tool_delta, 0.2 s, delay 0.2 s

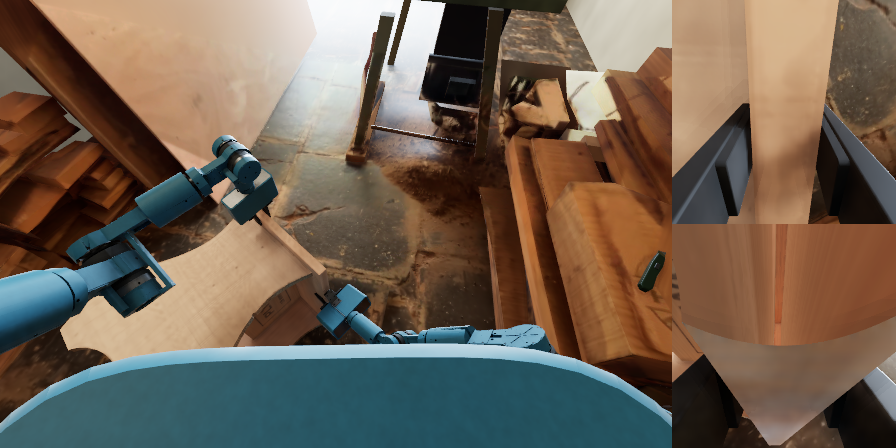R -48 891 374, -59 45 67, 71 -11 70, 28. L -228 701 539, 4 99 13, 67 -12 73, 28. Base. Camera 1262, 0 81 59, 100 1 0

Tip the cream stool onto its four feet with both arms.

R510495495499500497489 L501492490498500499489 B500500500
